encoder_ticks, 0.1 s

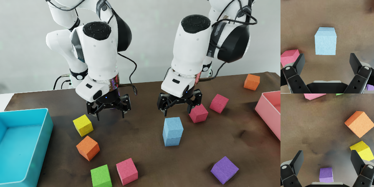R joints 8 3 13 -112 -2 116 23, 534 -196 195, 0 0 -100, 1 -100 0, 87. L joints -16 20 -26 -86 10 105 -40, 556 48 211, 0 1 -100, 1 -100 -1, 87. Camera 963 -139 728, -71 9 -70, 12 99 0
2138,2080,2195,778,2023,3365,2308,87,1867,2278,1751,1065,2167,3242,1590,87

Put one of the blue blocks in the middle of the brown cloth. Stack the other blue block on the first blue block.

2138,2080,2195,778,2023,3365,2308,88,1871,2267,1751,1056,2158,3239,1600,87
